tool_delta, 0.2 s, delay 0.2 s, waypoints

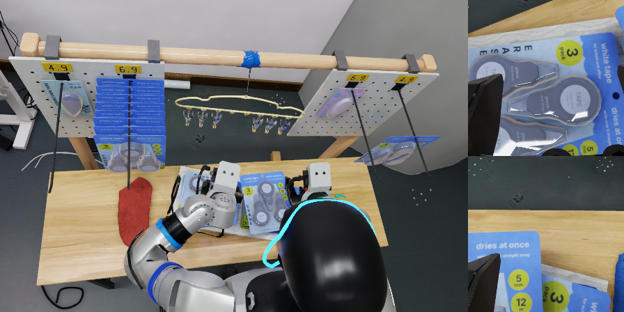R 321 775 311, -9 63 77, 99 -2 14, 65. L 121 799 286, 12 76 64, 98 0 -18, 63. Camera 939, 17 89 42, 98 -19 0

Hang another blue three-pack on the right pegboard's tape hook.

R493476508505486496499 L498496500500499499501
